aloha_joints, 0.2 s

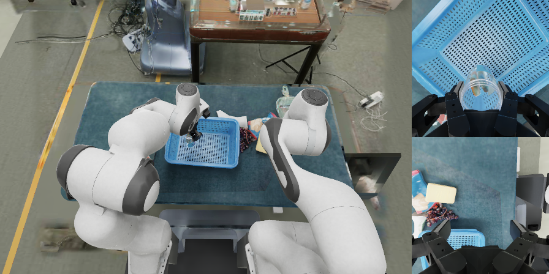R joints -1 -41 0 -153 1 113 45, 334 -254 323, 3 1 -100, -100 3 -2, 85. L joints -4 -2 -14 -141 1 139 -21, 448 107 179, 0 3 -100, -69 -72 -2, 49. Camera -99 13 1192, 47 2 -88, 5 -100 1
[-0.077, -0.038, -0.238, -2.465, 0.024, 2.422, -0.359, 0.58, -0.016, -0.724, -0.008, -2.677, 0.013, 1.979, 0.789, 1.00]

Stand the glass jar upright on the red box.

[-0.035, -0.203, -0.131, -2.529, -0.038, 2.328, 0.028, 0.10, -0.016, -0.724, -0.008, -2.677, 0.013, 1.979, 0.789, 1.00]
